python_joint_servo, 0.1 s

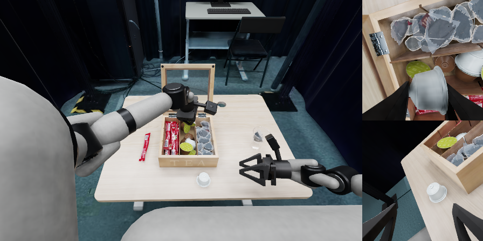R joints 3 78 -34 -113 61 -3 -52, 363 -144 117, 19 95 -25, 76 -31 -57, 66. L joints -37 20 -50 -87 -37 29 -67, 581 21 127, 19 -18 -97, -95 23 -23, 39. Torso joints 584. Base. Camera 64 62 653, 70 0 -72, -1 -100 0
right.servo_j([0.050, 1.364, -0.600, -1.968, 1.063, -0.061, -0.903])
right.gripper.move(0.066)
left.servo_j([-0.644, 0.354, -0.867, -1.525, -0.647, 0.507, -1.176])
left.gripper.move(0.039)
torso.move(0.584)
base.move(0.000, 0.000, 0.000)

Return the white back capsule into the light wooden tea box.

right.gripper.move(0.067)
left.servo_j([-0.644, 0.341, -0.861, -1.501, -0.651, 0.489, -1.176])
left.gripper.move(0.033)
